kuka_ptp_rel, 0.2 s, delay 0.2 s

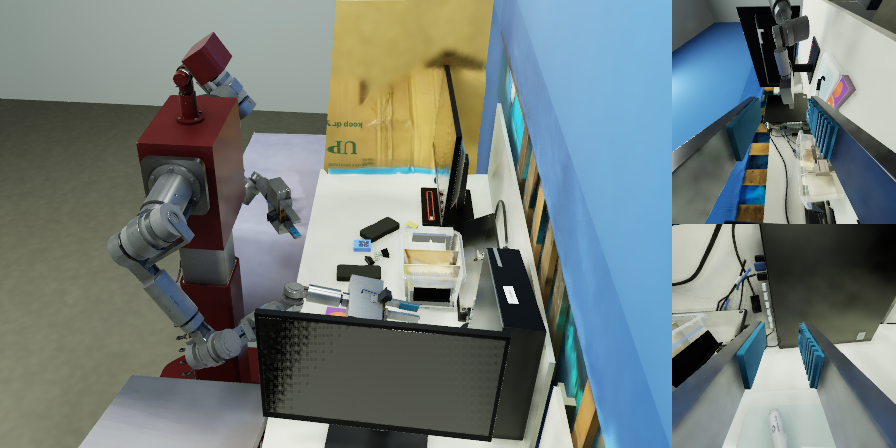R joints 126 -83 11 71 -47 -61 -76, 556 -162 144, 98 4 -19, 3 -100 -7, 29. L joints -40 -69 116 -122 58 -31 44, 223 122 181, 52 -85 0, 0 0 -100, 42. Camera 503 -1498 1314, -9 82 -56, 99 10 0

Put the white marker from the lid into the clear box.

R: PTP_REL {A1 -3.09, A2 7.37, A3 -3.29, A4 1.80, A5 -10.11, A6 4.31, A7 9.95}
R: GRIP(28.6)
L: GRIP(41.8)
